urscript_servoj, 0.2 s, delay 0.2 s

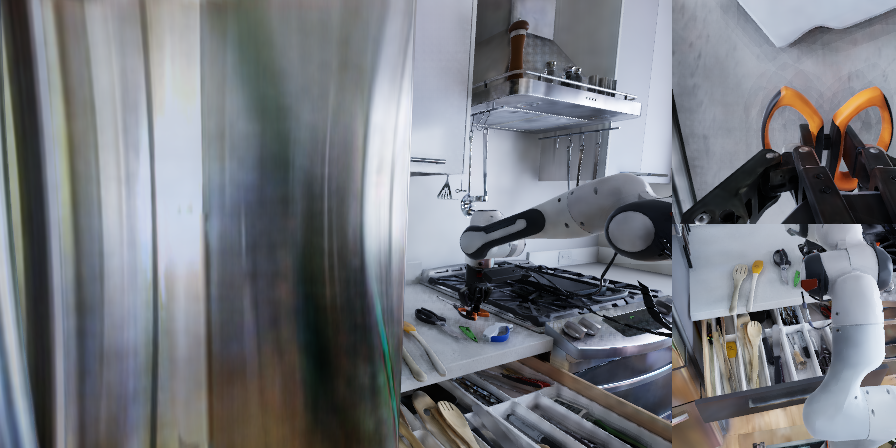R joints -3 47 -1 -66 1 121 -10, 789 -62 34, 11 -2 -99, -7 100 -3, 26. Camera -43 724 427, 94 -33 -10, -33 -94 2
servoj([-0.0597, 0.8219, -0.0247, -1.1468, 0.0110, 2.1042, -0.1693])
rq_move(179)

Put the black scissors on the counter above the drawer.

servoj([-0.0593, 0.8733, -0.0150, -1.0976, 0.0211, 2.1061, -0.1708])
rq_move(255)
